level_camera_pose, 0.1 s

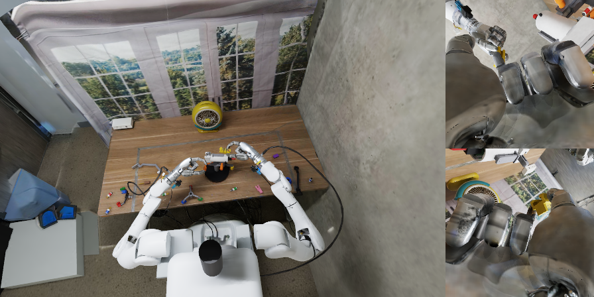R 14 1078 683, -91 42 5, -5 1 -100, 23, tips -36 -149 237, -35 -181 238, -11 -149 138, 8 -150 135, 27 -154 126. L -112 1117 604, 98 8 -20, 20 -7 98, 34, tips -54 145 233, -53 187 233, -27 152 133, -6 155 129, 17 164 122. Camera 1406, -1 84 55, 100 1 0
R504769421409542505495501400023t500500500i500500500m500500500r500500500l500500500 L472779401598508480520493598034t500500500i500500500m500500500r500500500l500500500

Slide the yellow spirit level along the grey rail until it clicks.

R510774424418557506494500400000 L472779401598508480520493598037t500501500i500499500
